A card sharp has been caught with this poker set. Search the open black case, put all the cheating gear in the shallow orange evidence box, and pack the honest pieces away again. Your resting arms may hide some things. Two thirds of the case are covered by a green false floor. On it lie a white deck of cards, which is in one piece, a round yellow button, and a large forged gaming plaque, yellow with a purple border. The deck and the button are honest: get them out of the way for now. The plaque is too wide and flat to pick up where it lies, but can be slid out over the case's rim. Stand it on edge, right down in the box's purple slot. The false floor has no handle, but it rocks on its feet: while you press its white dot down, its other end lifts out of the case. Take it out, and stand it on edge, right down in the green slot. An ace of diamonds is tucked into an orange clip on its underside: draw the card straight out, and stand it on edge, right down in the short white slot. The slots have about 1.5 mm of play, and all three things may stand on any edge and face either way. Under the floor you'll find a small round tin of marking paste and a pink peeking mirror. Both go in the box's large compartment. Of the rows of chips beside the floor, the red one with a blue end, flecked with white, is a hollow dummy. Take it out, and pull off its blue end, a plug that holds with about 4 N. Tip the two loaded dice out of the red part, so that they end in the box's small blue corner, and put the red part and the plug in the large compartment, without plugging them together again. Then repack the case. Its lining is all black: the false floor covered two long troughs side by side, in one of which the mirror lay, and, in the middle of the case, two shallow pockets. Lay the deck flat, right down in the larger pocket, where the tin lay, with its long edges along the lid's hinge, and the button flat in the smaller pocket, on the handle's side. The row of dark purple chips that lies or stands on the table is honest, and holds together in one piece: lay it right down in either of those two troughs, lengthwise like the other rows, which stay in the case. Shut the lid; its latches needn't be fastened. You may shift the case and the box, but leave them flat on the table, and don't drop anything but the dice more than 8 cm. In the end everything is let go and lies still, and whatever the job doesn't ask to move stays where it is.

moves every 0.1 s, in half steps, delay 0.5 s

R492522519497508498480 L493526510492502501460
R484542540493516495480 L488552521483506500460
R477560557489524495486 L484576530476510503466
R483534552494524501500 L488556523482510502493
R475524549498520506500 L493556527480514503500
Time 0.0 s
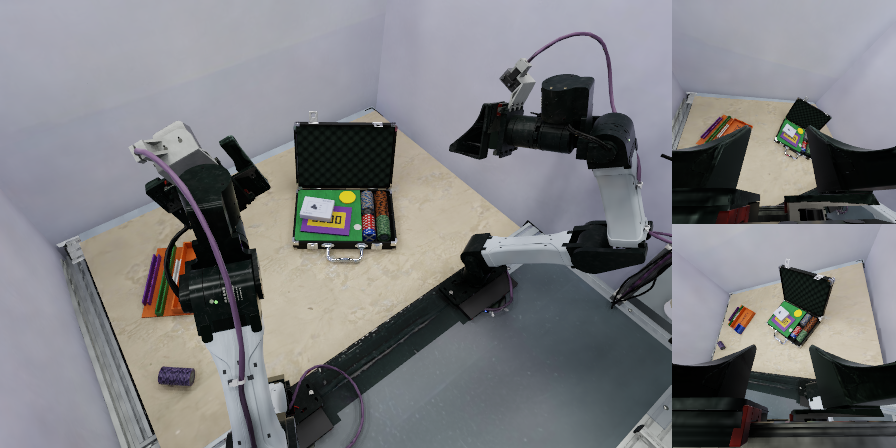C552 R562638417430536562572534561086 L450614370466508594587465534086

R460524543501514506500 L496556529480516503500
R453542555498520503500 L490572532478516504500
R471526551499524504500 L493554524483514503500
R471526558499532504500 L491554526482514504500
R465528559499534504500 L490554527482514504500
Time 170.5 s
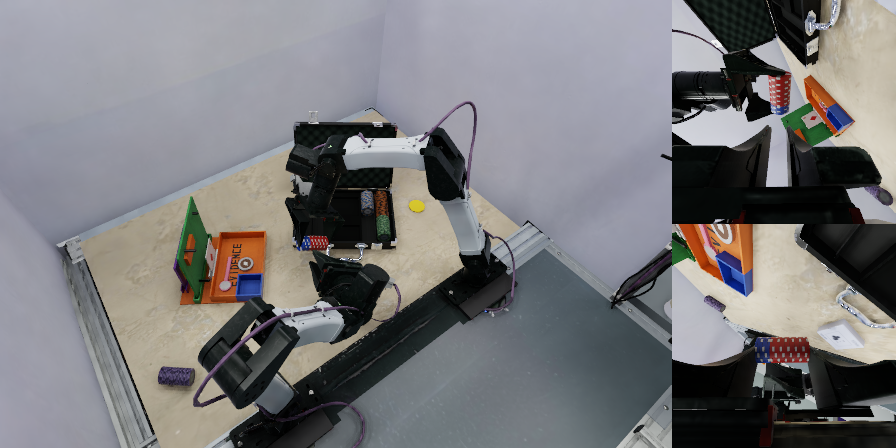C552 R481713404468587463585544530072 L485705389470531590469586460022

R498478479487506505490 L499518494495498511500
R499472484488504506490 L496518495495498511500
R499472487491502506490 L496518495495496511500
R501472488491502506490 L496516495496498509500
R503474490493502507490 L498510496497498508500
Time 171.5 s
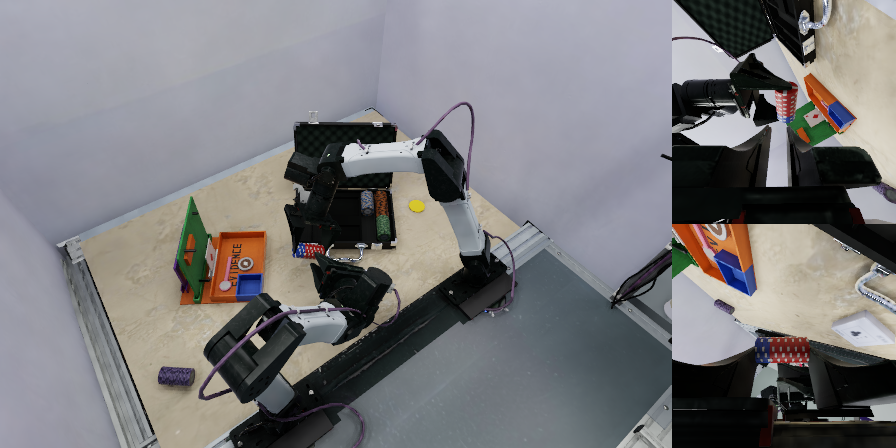C552 R480713399466585459588544518072 L486707388468531590462583458022

hold
hold
L500500500501500498540
L500500500501500498540
L500500500501500498529
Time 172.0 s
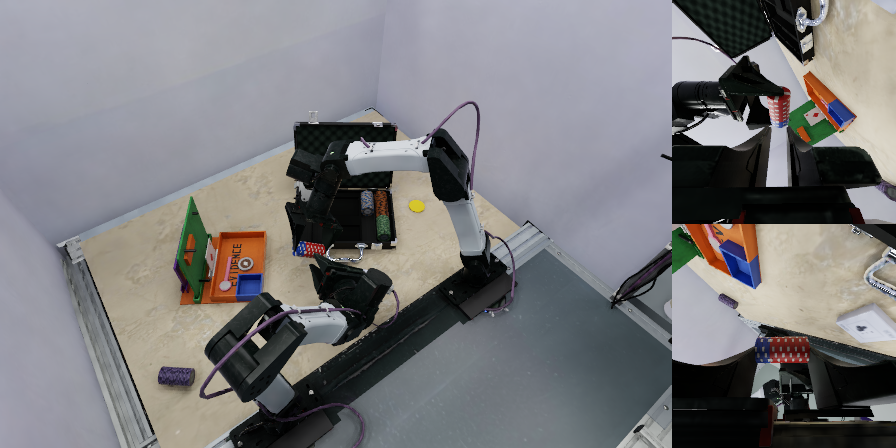C552 R480711398464583457587546517072 L486707388468531589462582458022

hold
hold
hold
hold
hold
hold
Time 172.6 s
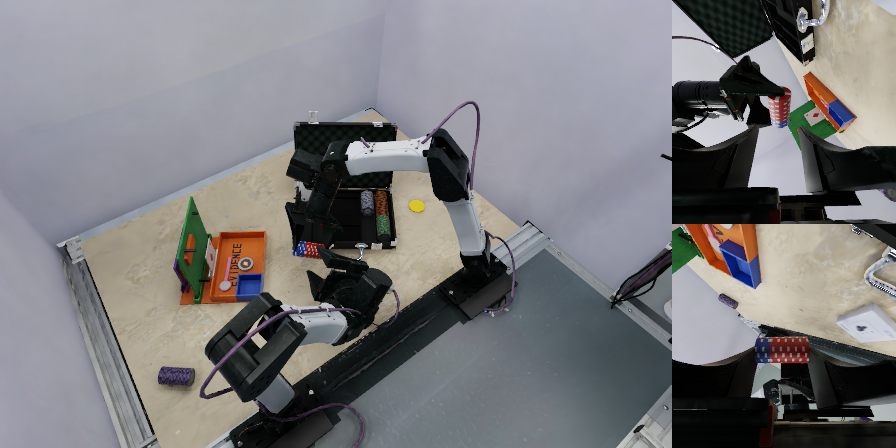C552 R480711398464583457587546517072 L486706388468530590462583458061

L490506517
L482510532500498497500
L482512536
L487512540
L496506537501504496500
L501504537501506496500
L502500528501506496500
L505498528502506497500
L506498526502506497500
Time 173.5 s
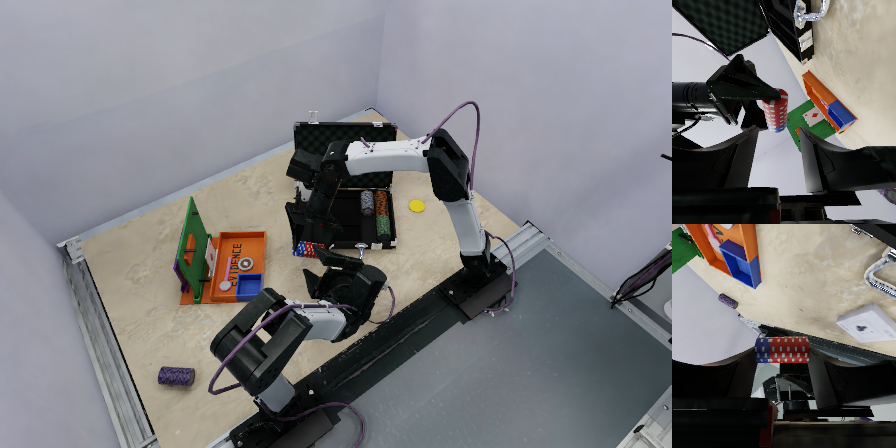C552 R480711398464583457587546517072 L482709392465531588463582457061

L502500528502504497500
L501500530501504496500
L501496530503504495500
L505492528503504495500
L508490523503504495500
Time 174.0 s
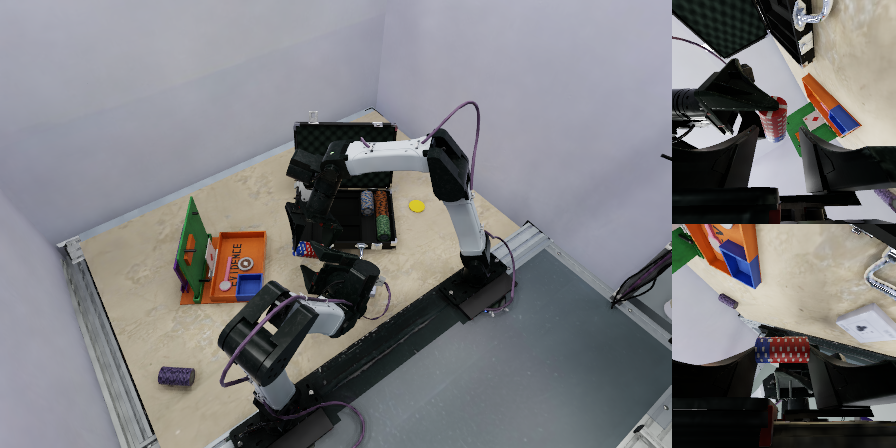C552 R480711398464583457587546517072 L481710395466531589463582457061

L509488519503504495500
L510486517505504493500
L510486517505504493500
L508486516505504493500
L508486516503504495500
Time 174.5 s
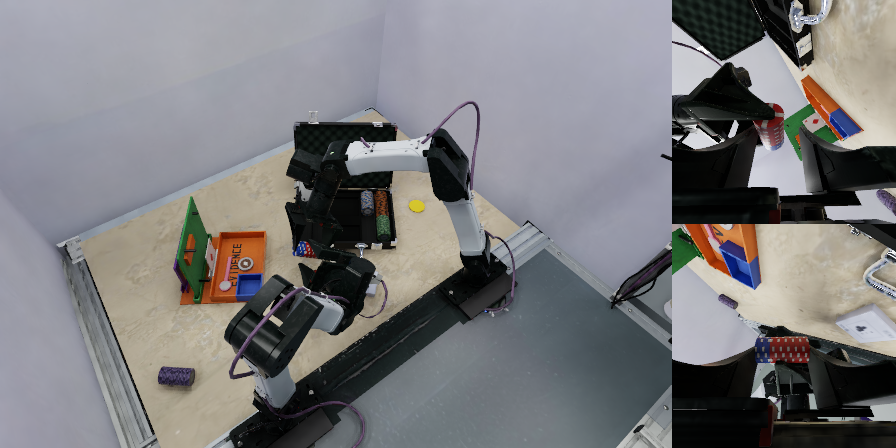C552 R480711398464583458587546518072 L480712397465532588462581456061

L506488512
L504492508
L502496501
hold
hold
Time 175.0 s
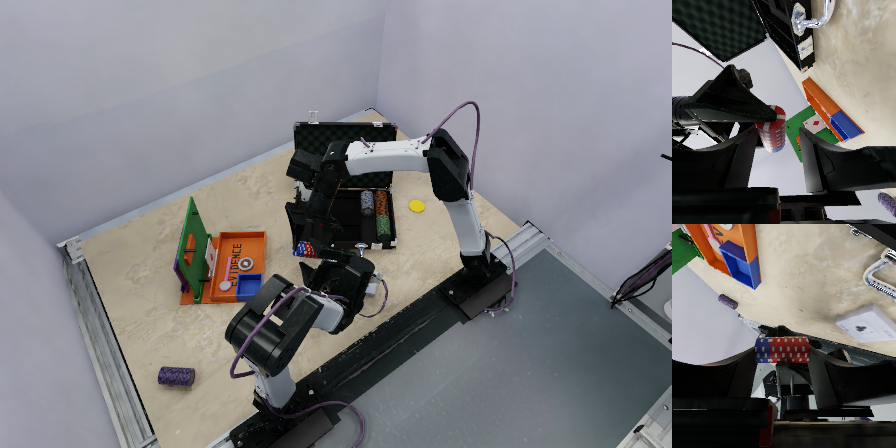C552 R480711398464583458587546518072 L480712399467531589463582457061

hold
L498498499500498500464
L498498499500498500464
L498498499500498500473
L498500499500498500488
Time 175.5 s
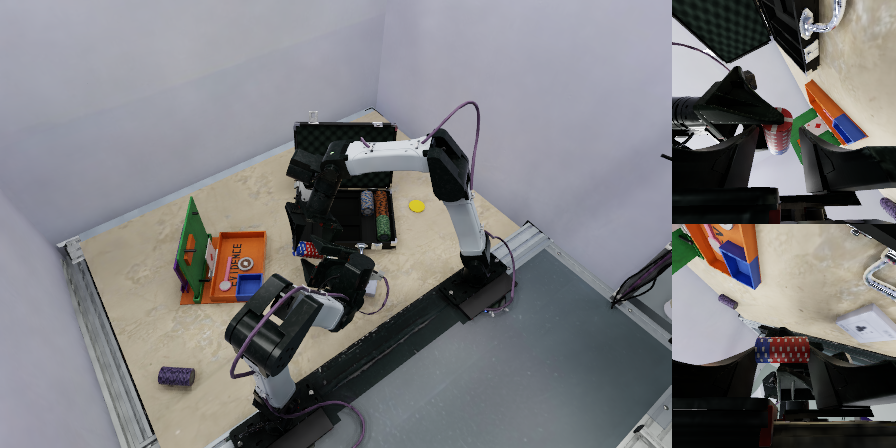C552 R480711398464583458587546518072 L481711400468531590463583458061

L498500499500498500488
L498500499500498500488
hold
hold
hold
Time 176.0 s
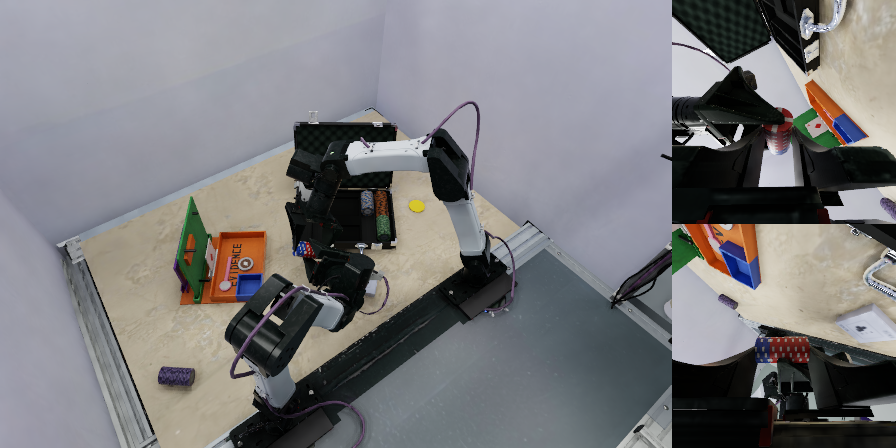C552 R480711398464583458587546518072 L481711400468531590463583458038

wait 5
R498500499498500499514
R500500500498500499513
R498500499500500500512
hold
hold
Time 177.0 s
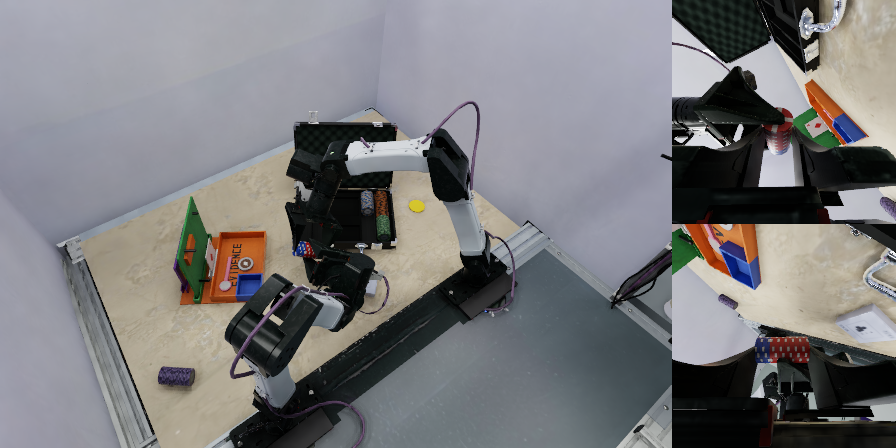C552 R480711398464583458587546518072 L481711400468531589463583458038

hold
hold
R508480513
R517460527500502500500
R524444539502498501500
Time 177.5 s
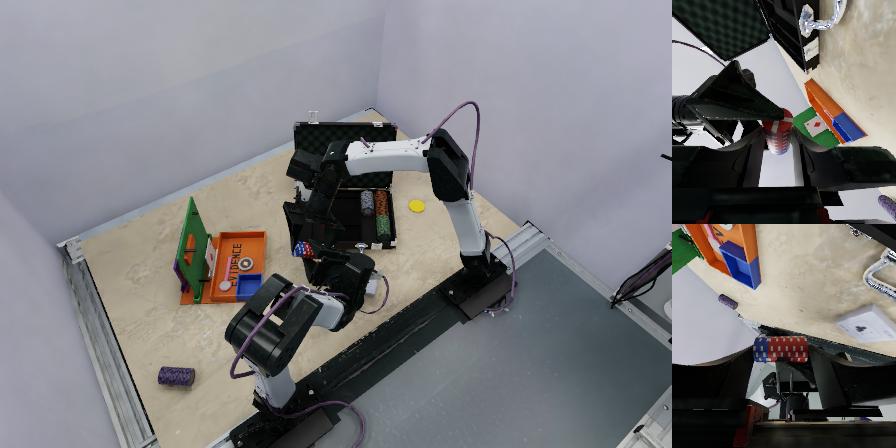C552 R480711398464583458587546518084 L481711400467531589464583458038

R529438545502494504500
R521440554507480510500
R511448554512466514500
R504462547517456517500
R507484539517450514500
R518500523516450512500
R520500514517448514500
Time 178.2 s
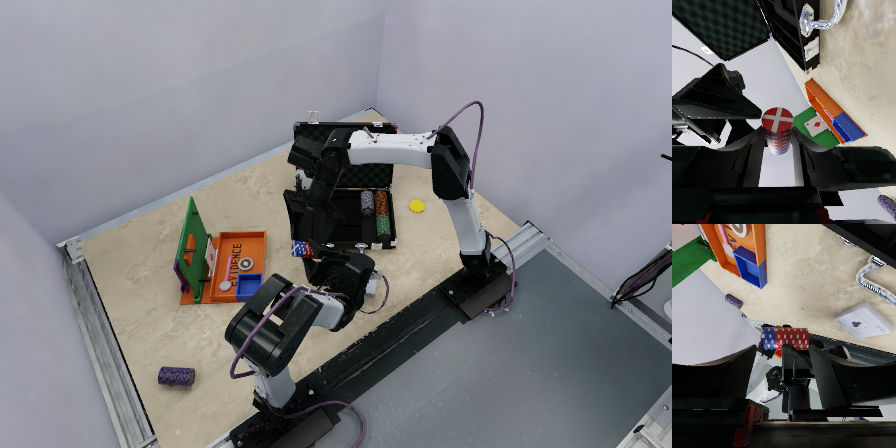C552 R480702405461583460585549519084 L481711400467531589464583458038

R520502500517448517500
R517500490519448521500
R513504485521448522500
R510506483520448524500
R506506477521446525500
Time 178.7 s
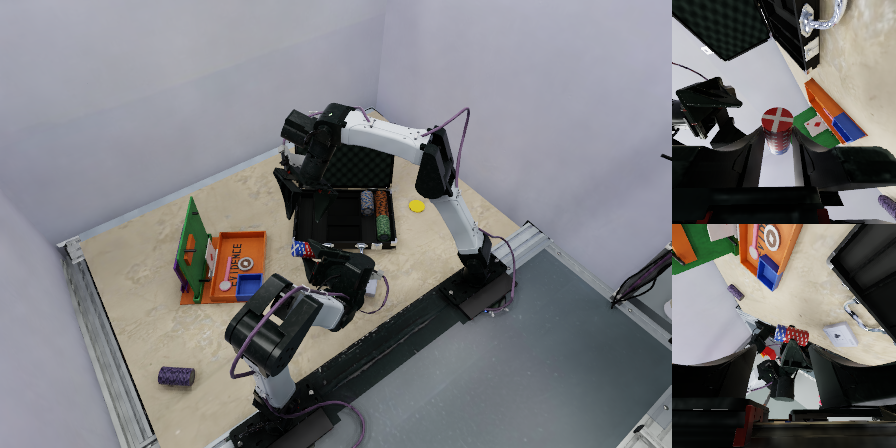C552 R476695413460583460570555545084 L481711400467531589464583458038

R505506476522446528500
R503506475524448529500
R502504477525448530500
R502496477526450533500
R499484477527450539500
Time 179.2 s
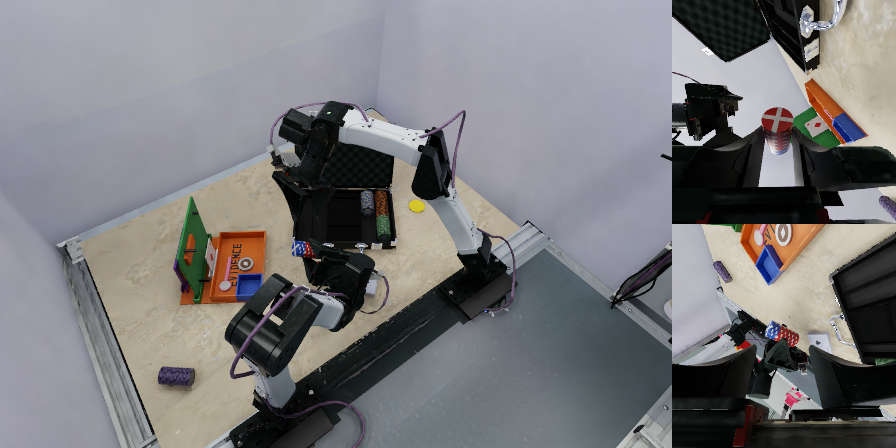C552 R478696412461583459548556568084 L481711400467531589463583458038

R499480477528450540500
R496480478528450540500
R493482478528452540500
R497486480526456536500
R498488486524462532500
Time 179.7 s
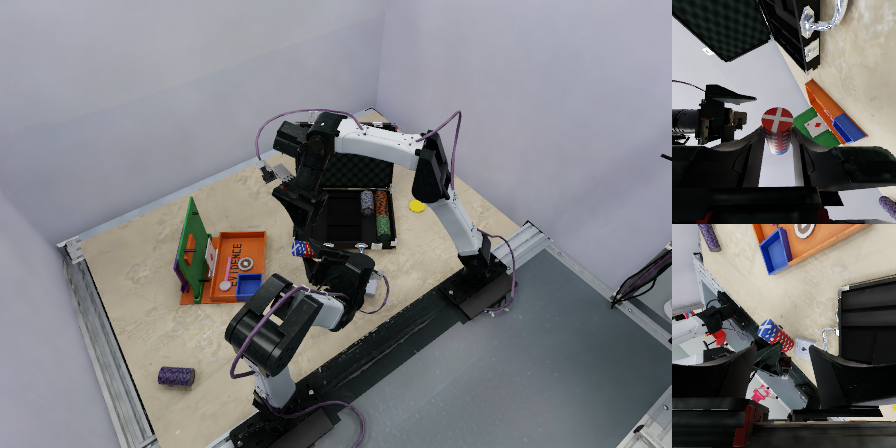C552 R478700407463583457520552583084 L481711400468531589463583458038

R495486489522466531500
R495484489524468529500
R496484488522468528500
R498482489520476524500
R499482494515484520500
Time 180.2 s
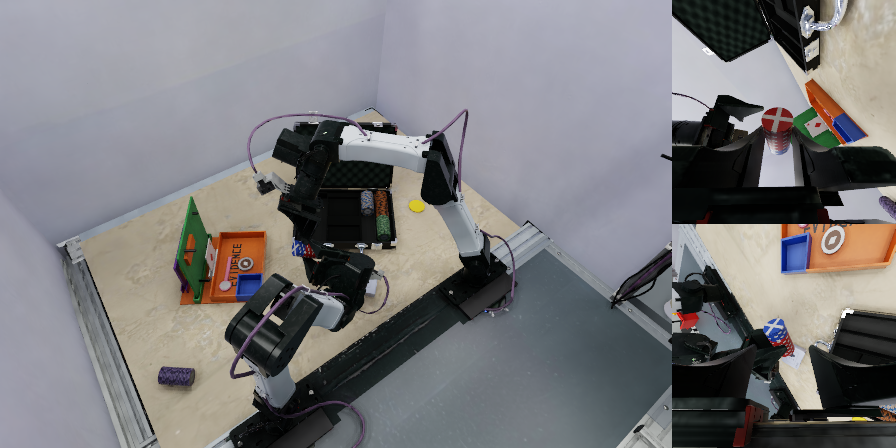C552 R477701402461581456489543589084 L481711400468531589463583458038

R502482501511490515500
R501480506508494513500
R502480504507496510500
R502480504507496510500
R502482504506498509500
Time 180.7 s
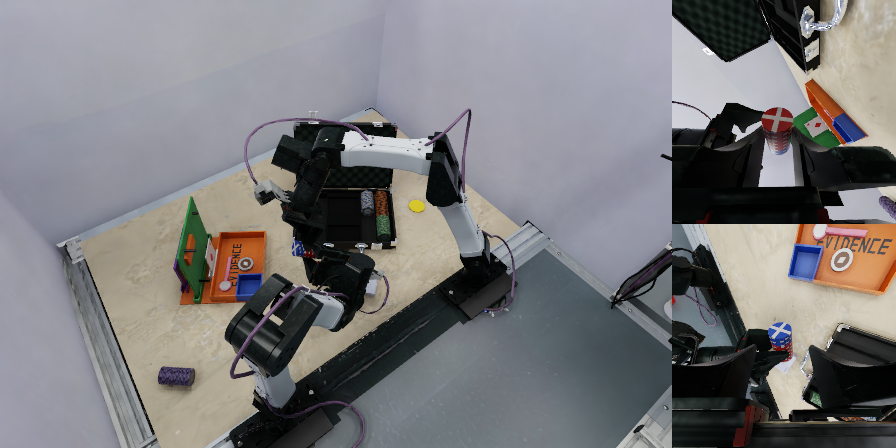C552 R476701399460580456472535590084 L481711400468531589463583458038

R502486501503498507500
R500496500
R500504500
R500510500
R500508500
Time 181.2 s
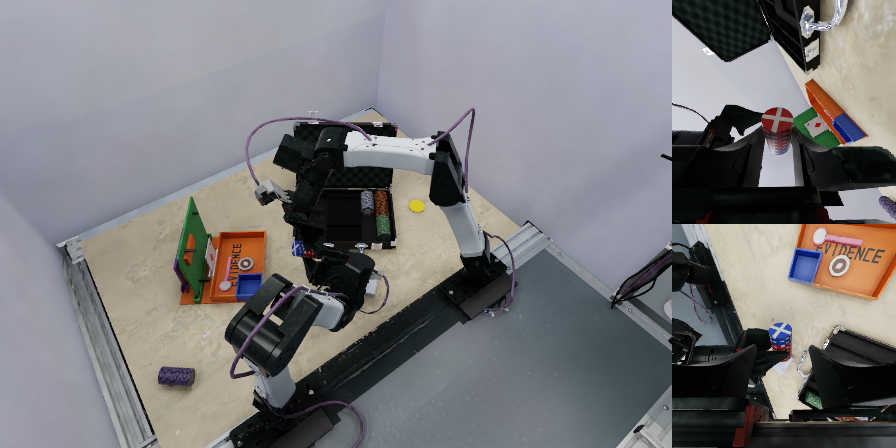C552 R476700399457580458469531590084 L481711400468531589463583458038

R500506500
R500506500
R500506500
R500506500
R500506500
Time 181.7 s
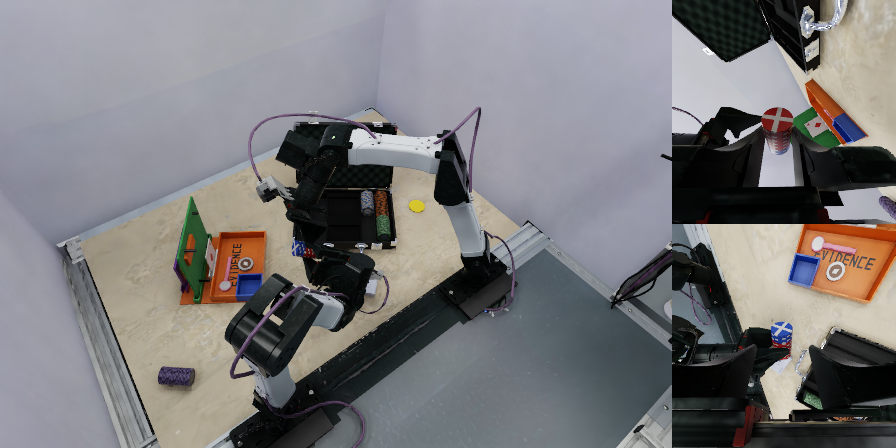C552 R476698400456579458467529590084 L481711400468531589463583458038

R500506500
R493518493500500497477
R486528485501498496477
R484530484501498496483
R483534483
R483534486
R483530490
R487528494
R486528492
R489530492499504494500
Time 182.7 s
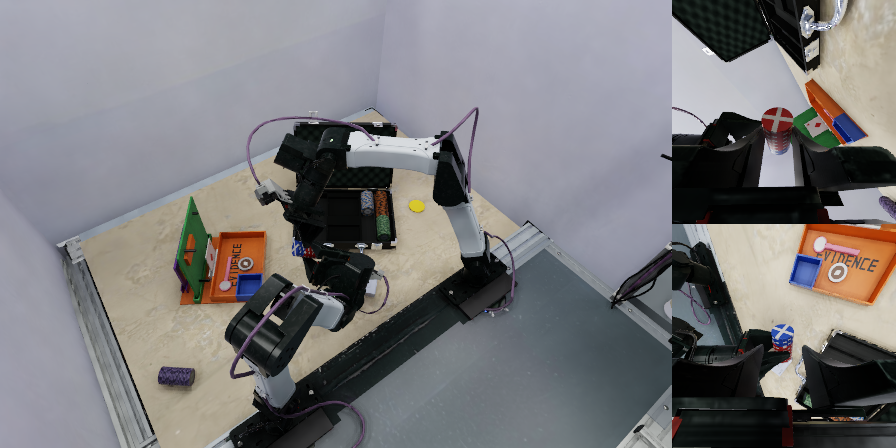C552 R475700398457580457466529589062 L481711400468531589463583458038

R487530491499504494500
R488532489499504494500
R491528491499504494500
R493522493
R495518497
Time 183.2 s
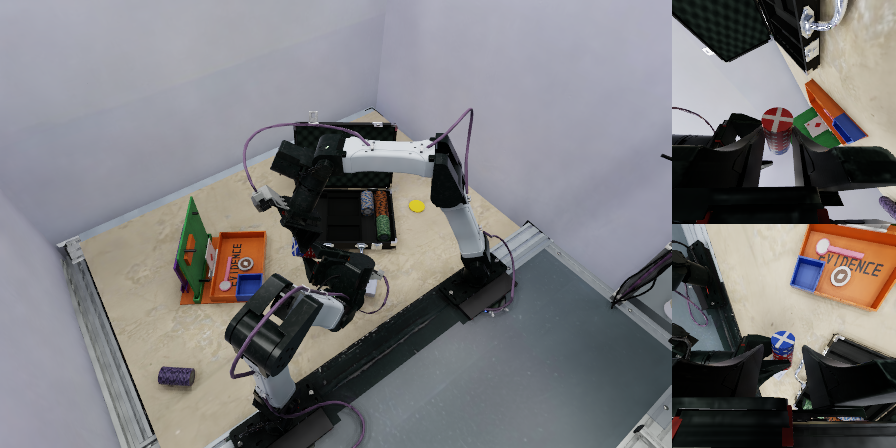C552 R473703396456579457465529589062 L481711400468531589463583458038

R495516497
R497516498
R497518498
R497516498
R498512499
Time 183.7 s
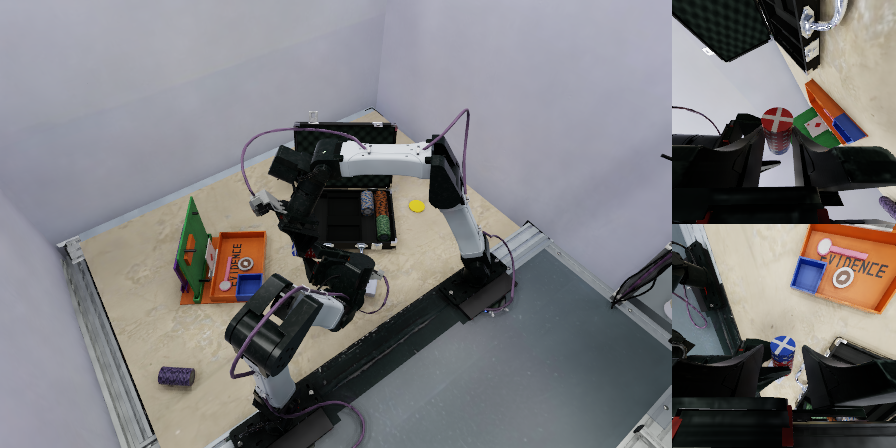C552 R472705395457579457465529589062 L481711400468531589463583458038

R500504500
hold
hold
hold
hold
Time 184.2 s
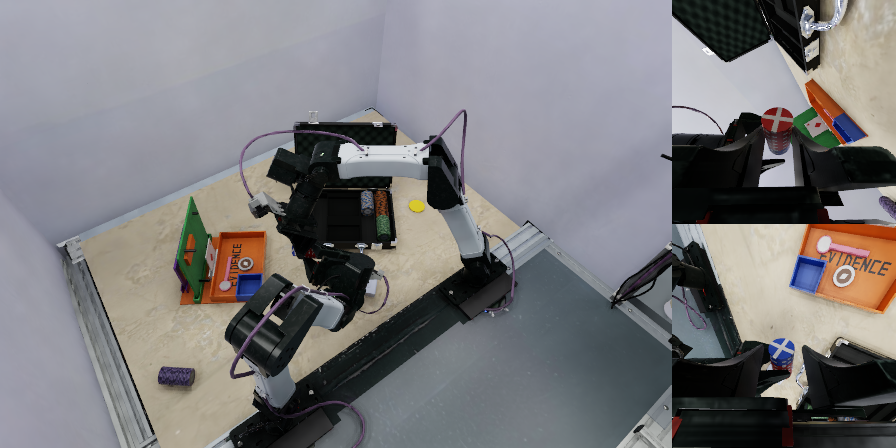C552 R472707395458580458467530590062 L481711400468531589463583458038

hold
R500498500500500503463
R500498500502500501463
R500496500502500501474
R500492503503500502487
R500492503502500501487
R500492503502500501487
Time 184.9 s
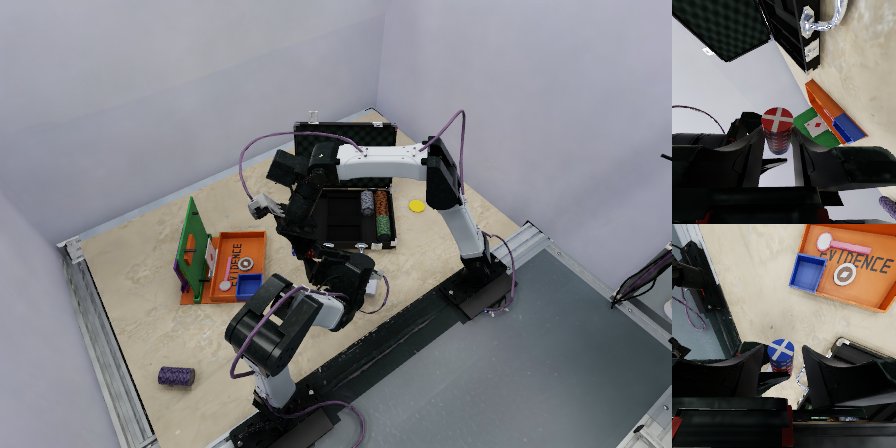C552 R472707395458580458467530590051 L481711400468531589463583458038

R500494503
R500494503
R500494503
R500494503
R493490507494514501490
R485486511488528499490
R477482511483538500490
R473480507480540500490
R474480499488520504490
R474480491497500505490
R474478489504482508490
R472480487510470510490
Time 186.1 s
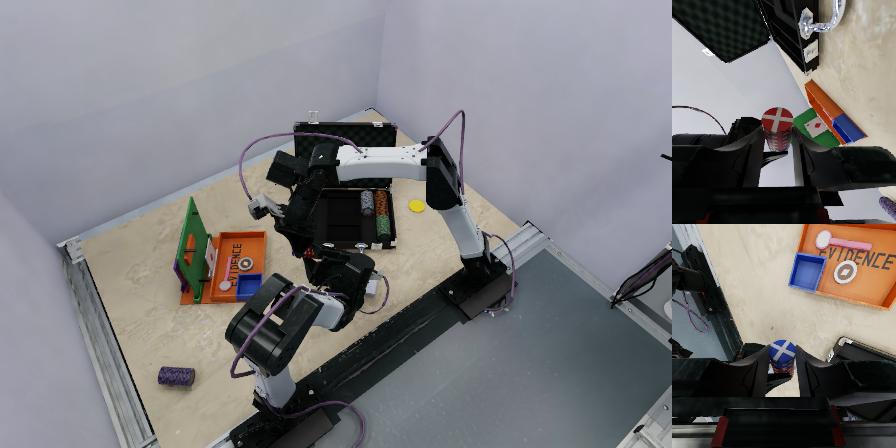C552 R471708395457580459474533591038 L481711400467531589463583458038

R474484489514460512490 L503508500
R480488490518454513490 L507510500494506498490
R480488490518454513490 L509512501494508498490
R486492492517456510490 L507510500496506499490
R495506494506476499490
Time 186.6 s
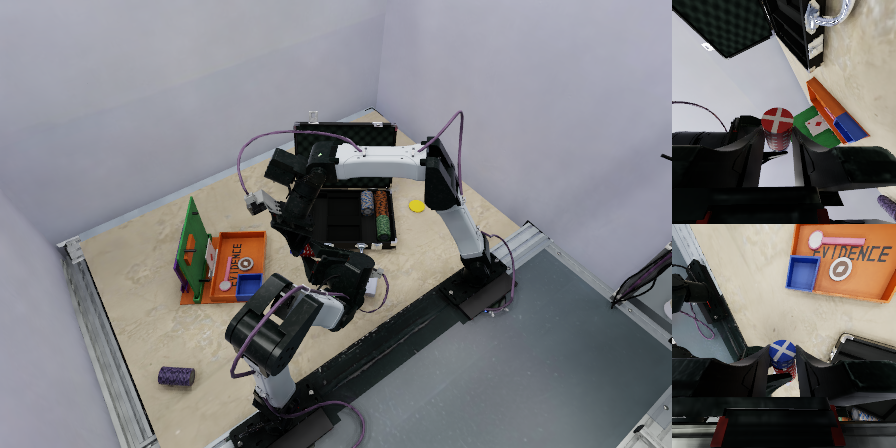C552 R470706395458581460476533592038 L479709400464528589465584459038

R501520496496494492490 L498496499
R501526498489508487490 L498496499
R494520498484518488490 L498494499
R488516496479526488490 L498494499
R483514496477530491490 L498494499
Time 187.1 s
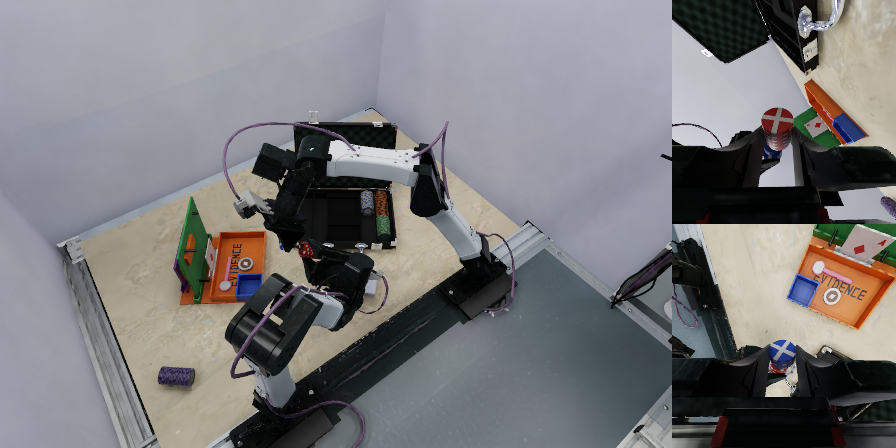C552 R464700394458582461453518587038 L481711400468532589463582457038

R482514497480524493490 L498494499
R484516501483516496490 L498494499
R490514500488508496490 L497494500
R492514501490506497490 L498496499
R491514499490504497490
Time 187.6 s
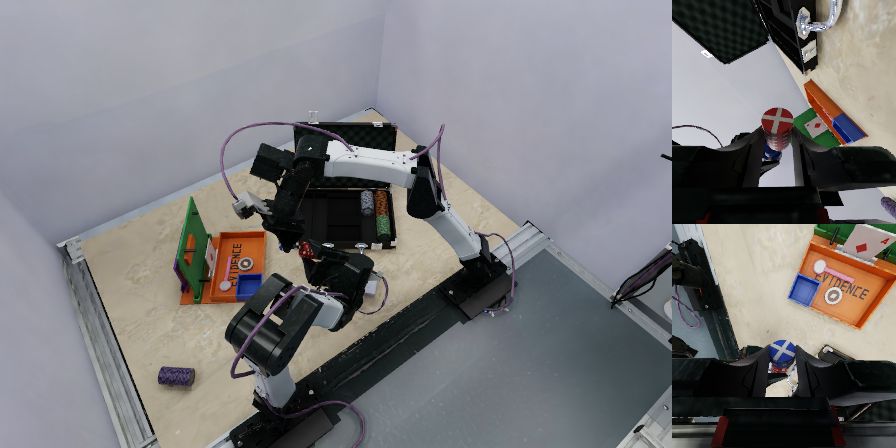C552 R465700393459582461461523589038 L481712400468532589463582457038

R491514499490502497490
R493514500491502499490
R494514498492500497490
R495508497
R499504494
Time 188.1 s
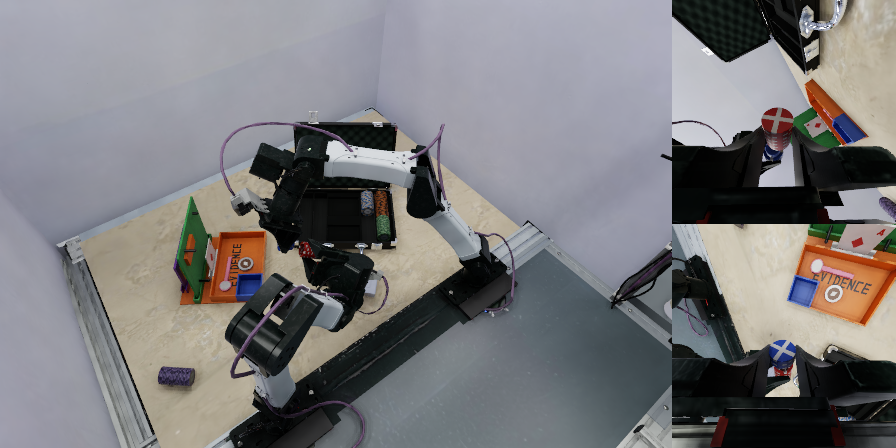C552 R464700394457581461466526591038 L481711400468531589463583458038

R501496496
R500490497
R501488498
R500490500
R503492500
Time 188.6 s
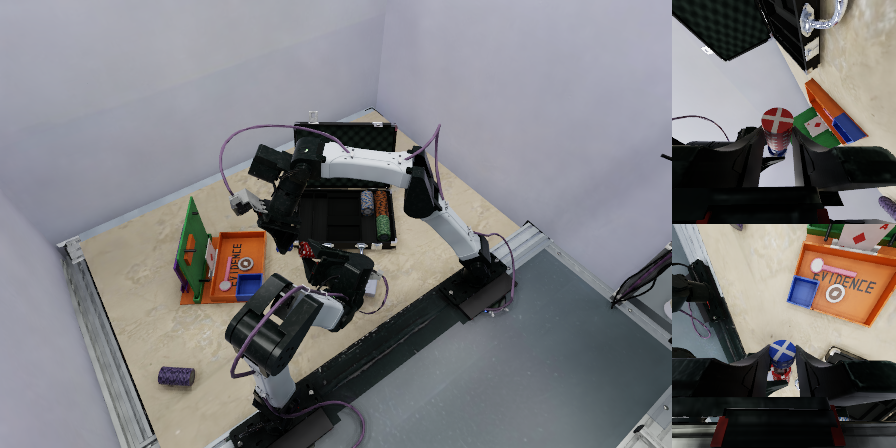C552 R463704394458581458468530590038 L480711400467530589464583458038

R503494500
R504496498
R503496500
R504498498
R504498498
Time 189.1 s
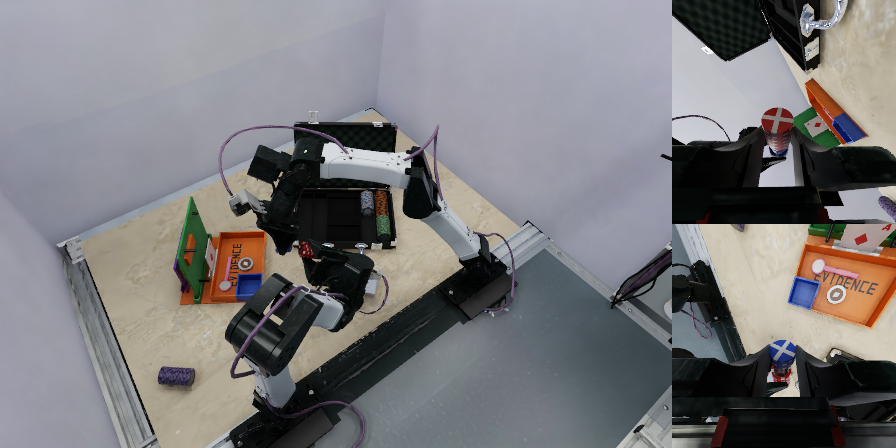C552 R462703394458580458468530590038 L481711400467530589464583458038

R505478521502508504490 L472510495496502495490
R506460543505514506490 L445520488494502491490
R506442563506522509490 L422530482492504484490
R506442561507520510490 L438522490495504487490
R509438570510524514490 L449524493494508484490
R514440574511526515490 L452526495496512482490
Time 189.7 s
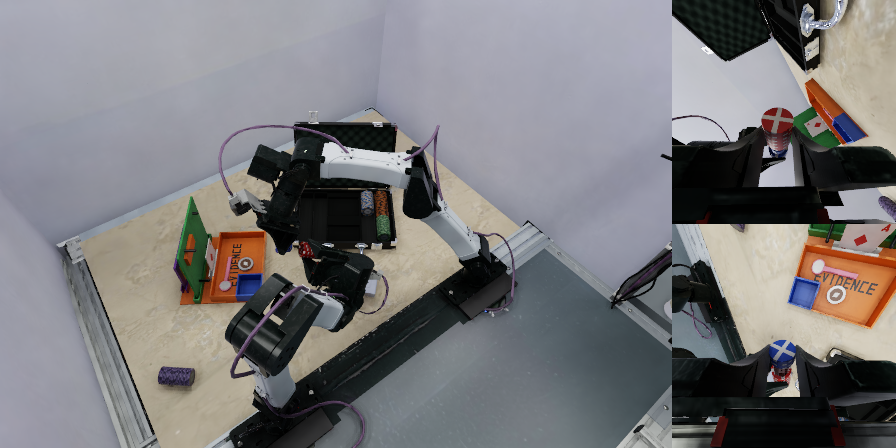C552 R462703394458580458468530590038 L480711399467531589463583458038

R516446580511530515490 L438532490494512481490
R509460570510526514490 L450522494496510485490
R505480570511526513490 L466520500496512488490
R501498560511524513490 L479520505498516489490
R504506557511522513490 L474524501497514490490
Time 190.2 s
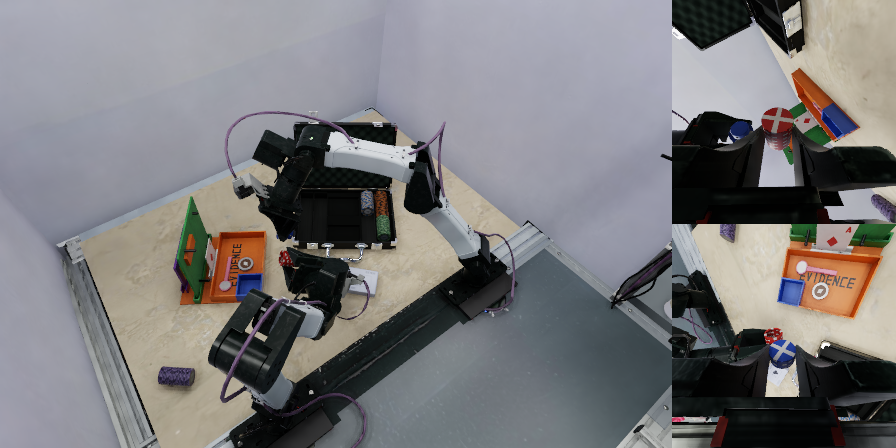C552 R464696404451579464477528593038 L464717394469538587472584453038

R501500554511522513490 L473520500499512492490
R493486551511518515490 L485512504500512493490
R490480542511514515490 L493506507502512494490
R491482533510512514490 L494504508502512497490
R496486529509510511490 L494504505502510497490
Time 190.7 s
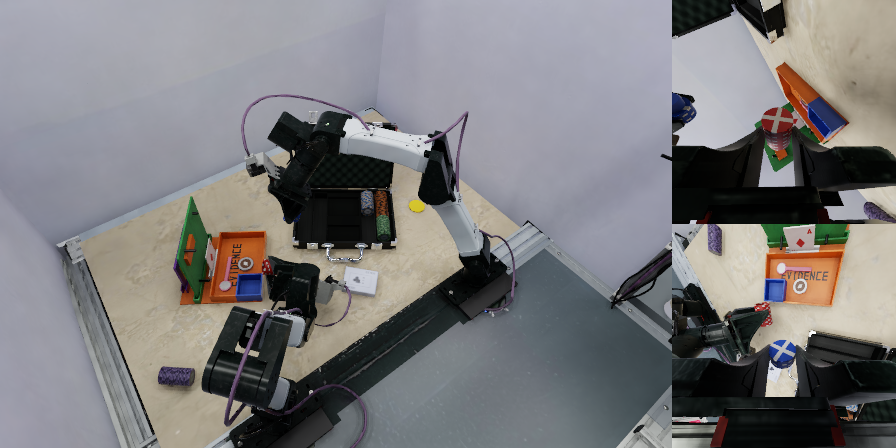C552 R468696413446579472487526596038 L455722392472544585478584450038

R497488528507512510490 L492506504502510497490
R499488529507512510490 L492508504501508498490
R499486529507512510490 L492508504501508498490
R497484525509510509490 L498506506501508498490
R495482524509508509490 L501506506500508500490
